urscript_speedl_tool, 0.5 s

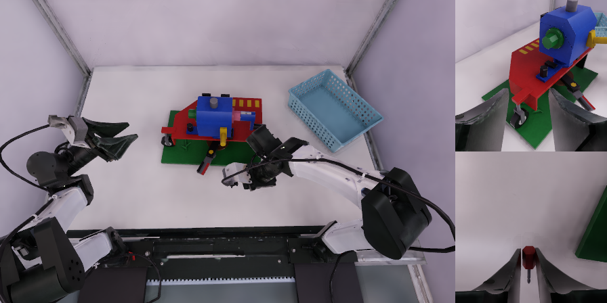R 100 776 292, -40 92 -3, -23 -7 97, 14. L -266 589 373, 76 -14 64, 65 0 -76, 41. Camera 837, 1 88 47, 100 -1 0

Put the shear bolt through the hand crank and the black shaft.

speedl(in_tool([-0.014, -0.001, 0.035, 0.00, 0.00, -0.02]), a=5) # right
rq_move(255) # right
speedl(in_tool([0.000, 0.000, 0.000, 0.00, 0.00, 0.00]), a=5) # left
rq_move(133) # left
